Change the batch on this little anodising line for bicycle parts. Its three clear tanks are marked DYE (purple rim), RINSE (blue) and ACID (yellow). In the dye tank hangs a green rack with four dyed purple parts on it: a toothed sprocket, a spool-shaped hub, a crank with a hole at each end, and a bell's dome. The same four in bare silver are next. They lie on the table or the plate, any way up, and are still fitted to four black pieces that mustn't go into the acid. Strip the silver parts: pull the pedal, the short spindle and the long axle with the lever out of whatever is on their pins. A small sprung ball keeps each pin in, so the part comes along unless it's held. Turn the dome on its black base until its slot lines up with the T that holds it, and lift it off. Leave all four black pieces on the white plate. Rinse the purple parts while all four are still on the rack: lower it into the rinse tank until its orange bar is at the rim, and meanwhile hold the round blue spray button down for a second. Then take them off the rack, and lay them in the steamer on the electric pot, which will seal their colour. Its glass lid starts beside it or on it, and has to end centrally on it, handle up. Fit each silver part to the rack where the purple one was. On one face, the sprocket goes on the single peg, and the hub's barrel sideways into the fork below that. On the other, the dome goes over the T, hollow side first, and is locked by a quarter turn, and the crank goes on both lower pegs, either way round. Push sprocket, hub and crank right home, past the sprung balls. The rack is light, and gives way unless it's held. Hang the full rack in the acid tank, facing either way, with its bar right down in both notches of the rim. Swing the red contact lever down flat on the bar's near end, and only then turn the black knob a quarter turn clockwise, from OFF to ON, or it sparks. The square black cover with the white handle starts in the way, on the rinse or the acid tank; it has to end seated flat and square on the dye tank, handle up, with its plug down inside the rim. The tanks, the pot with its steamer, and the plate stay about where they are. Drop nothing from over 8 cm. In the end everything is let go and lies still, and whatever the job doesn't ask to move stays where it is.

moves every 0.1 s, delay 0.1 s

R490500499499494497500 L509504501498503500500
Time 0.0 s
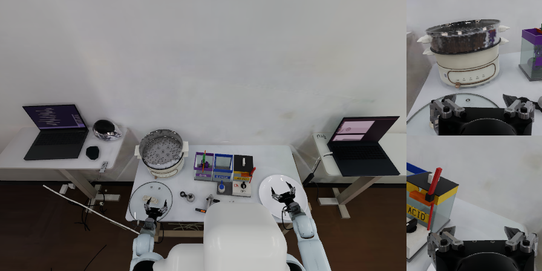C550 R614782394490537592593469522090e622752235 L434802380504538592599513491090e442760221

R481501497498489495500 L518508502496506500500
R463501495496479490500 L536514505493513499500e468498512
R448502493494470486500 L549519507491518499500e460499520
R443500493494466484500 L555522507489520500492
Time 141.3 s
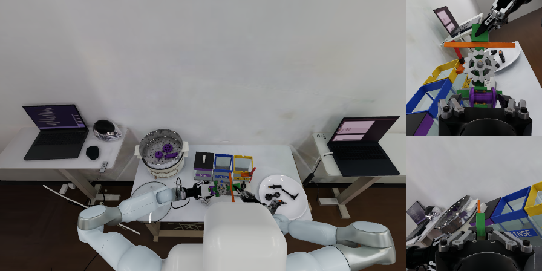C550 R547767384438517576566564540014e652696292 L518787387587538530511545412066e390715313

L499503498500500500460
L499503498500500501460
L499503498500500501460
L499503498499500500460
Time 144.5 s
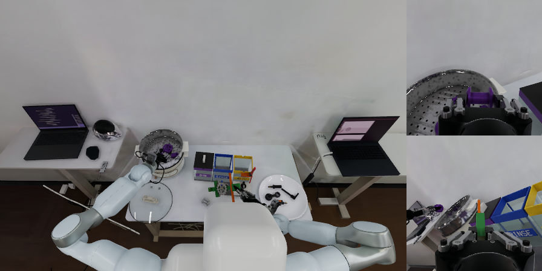C550 R547767384438517576566564540014e652696292 L445760442524551583594511466050e382706302

L455518546495478496490
L457527544494478496490
L458530544495479496490
L457533543495479497490
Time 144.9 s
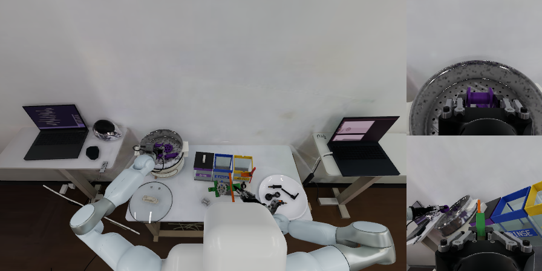C550 R547767384438517576566564540014e652696292 L428771459501558582600504496050e390713314

L455535542494479497490
L466532533496483497490
L473530525498487498490
L486523514499493499490
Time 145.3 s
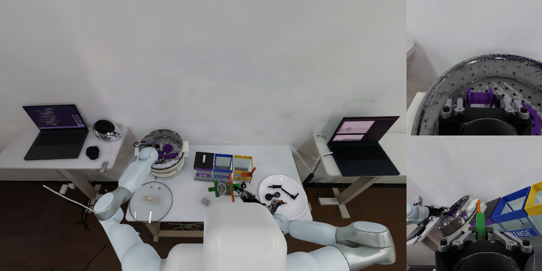C550 R547767384438517576566564540014e652696292 L415784472485564576598501518050e403719327

L496515506
L500505503501500500514
L502500502501500499514
L503498502501500499513
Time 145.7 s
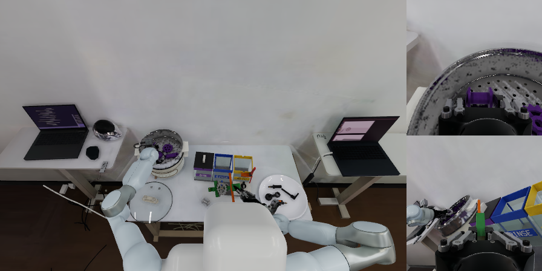C550 R547767384438517576566564540014e652696292 L410792475481565574597501524055e409722331

L504497502
L504497502
L503496502
L503497502
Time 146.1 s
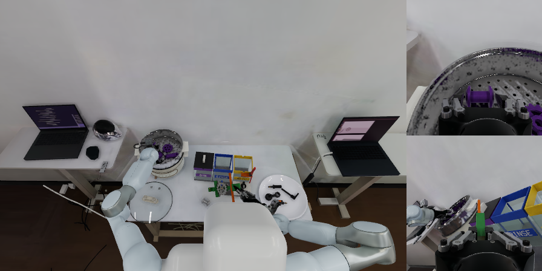C550 R547767384438517576566564540014e652696292 L411792475481564574597500524063e409722331

L502498502
L502499501
L501499501
hold
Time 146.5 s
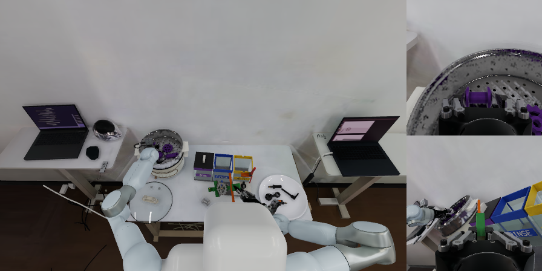C550 R547767384438517576566564540014e652696292 L411792475481564574597500524063e409722331

hold
L502493495
L503486490
L506472480
L510464471
L518460466499504500500
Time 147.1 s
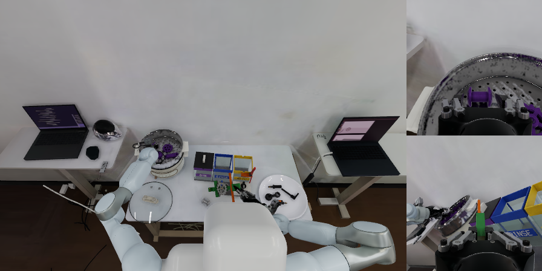C550 R547767384438517576566564540014e652696292 L411784469480564574597500526063e403720326

L524464463497506501500
L531472456493510501500
L539478451490514501500
L540478449490515502505
